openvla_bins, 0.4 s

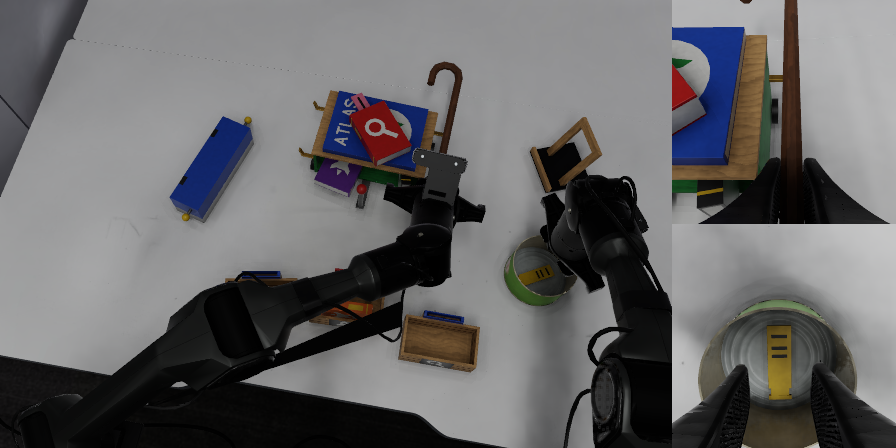R 338 47 902, 16 32 93, 33 87 -36, 30. L 156 -65 936, 19 -47 86, 97 23 -9, 11. Camera 944, 0 -38 -92

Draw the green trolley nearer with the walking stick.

128 128 128 128 128 128 76 128 131 123 129 131 128 0
